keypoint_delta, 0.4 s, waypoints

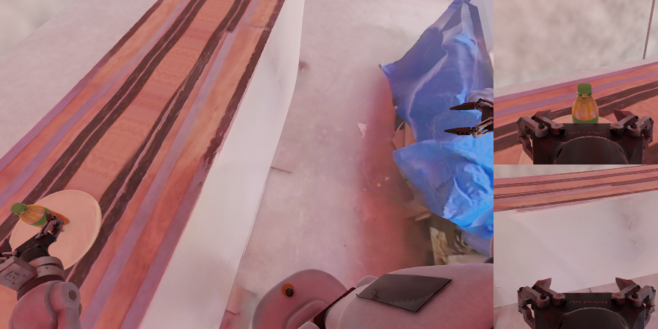R 634 591 499, -69 60 41, 51 0 86, 102. L -582 631 174, -69 33 65, 69 4 72, 101. Camera 800, 0 87 49, 100 0 0

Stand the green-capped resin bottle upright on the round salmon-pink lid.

L508493499507502503499499498
